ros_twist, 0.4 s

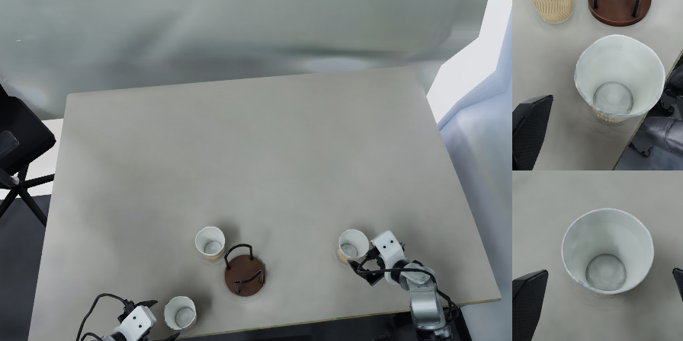R 328 -244 99, 65 42 -64, 53 -85 -1, 82. L 220 222 103, 44 -63 -63, -82 -57 0, 82. Camera 71 17 1042, 47 -3 -88, -9 -100 -2

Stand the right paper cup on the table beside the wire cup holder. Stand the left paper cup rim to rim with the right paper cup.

right_twist: {linear: {x: 0.051, y: 0.031, z: -0.021}, angular: {x: 0.00, y: 0.00, z: 0.00}}
right_gripper: {position: 0.082}
left_twist: {linear: {x: 0.036, y: -0.055, z: -0.019}, angular: {x: 0.00, y: 0.00, z: 0.00}}
left_gripper: {position: 0.082}
